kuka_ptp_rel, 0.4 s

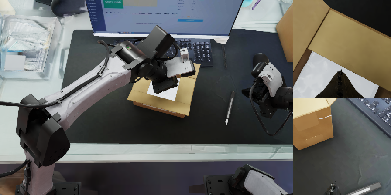R joints -28 68 62 -70 -43 -69, 251 -311 211, 49 51 -71, 72 -69 0, 0. L joints -47 121 110 -49 20 30, 317 -114 165, 7 -59 -81, -99 -12 0, 0. Camera -5 -3 813, 39 -3 -92, -5 -100 1

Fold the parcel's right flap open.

L: PTP_REL {A1 0.43, A2 0.39, A3 -1.97, A4 2.18, A5 0.18, A6 0.40}
